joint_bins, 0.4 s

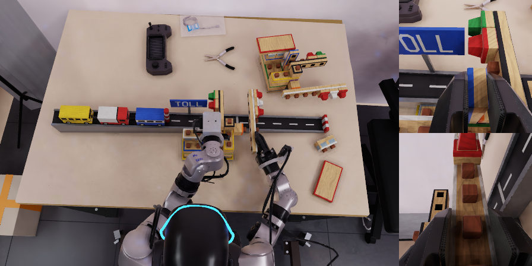R joints -28 -12 -38 20 92 57 -1, 379 -172 79, 91 41 0, -1 1 -100, 31. L joints -66 -16 -5 6 -35 65 66, 401 -21 153, 87 5 -49, 5 -100 0, 16. Camera 49 -6 985, 34 2 -94, 6 -100 0

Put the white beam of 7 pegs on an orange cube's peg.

116 125 132 143 120 122 135 0 127 127 129 128 128 128 129 0
